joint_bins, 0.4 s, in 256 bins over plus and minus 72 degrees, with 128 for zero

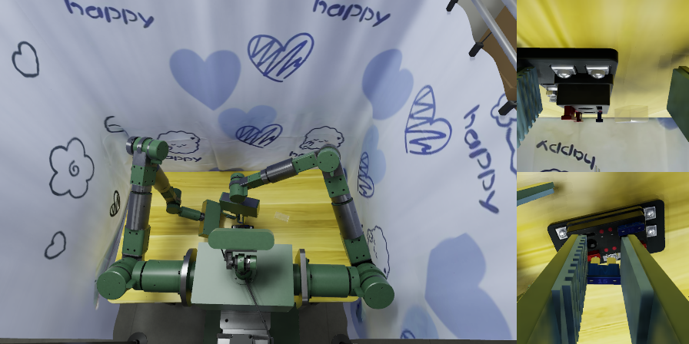R joints -139 -110 166 -94 -38 -62 -73, 286 45 82, -16 0 -99, -22 -97 4, 18. L joints -34 98 -107 131 -114 45 11, 280 86 22, 0 -80 -60, 100 0 0, 66. Camera -158 -47 1252, 50 2 -86, 3 -100 -1

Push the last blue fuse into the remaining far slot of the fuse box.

132 125 124 128 133 134 105 10 128 128 128 128 128 128 128 197
